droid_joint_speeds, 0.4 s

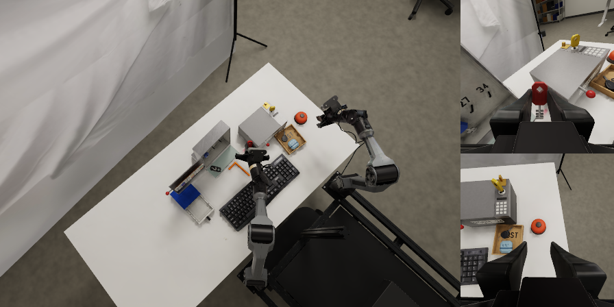R joints -44 78 -55 20 47 -38, 296 -436 200, 52 -5 -86, -11 -99 -1, 39. L joints -48 120 -77 -46 -17 58, 435 -91 146, 75 -49 -44, -64 -72 -28, 25. Camera 189 252 1434, 21 -19 -96, -68 -73 -1

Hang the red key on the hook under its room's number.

[0.00, 0.00, 0.00, 0.00, 0.00, 0.00, 0.60, -0.09, 0.14, -0.19, -0.44, -0.64, 0.00, 0.86]
